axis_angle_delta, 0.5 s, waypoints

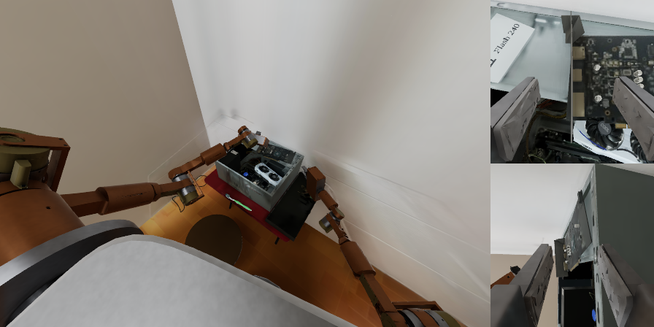R 748 -29 221, 80 57 -18, -6 -21 -98, 27. L 845 264 248, 64 -6 -77, -9 -100 0, 44. Base. Head 23 49. Camera 114 22 919, 61 28 -74, 38 -92 -4

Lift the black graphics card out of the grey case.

right position: 0.0 0.0 0.0; rotation: -0.70 0.08 -0.71 0.1; gripper: 2.5
left position: 1.8 0.6 -3.5; rotation: 0.00 0.77 0.64 0.4; gripper: 2.5
base: 0.0 0.0 0.0
head: -0.1 -0.1
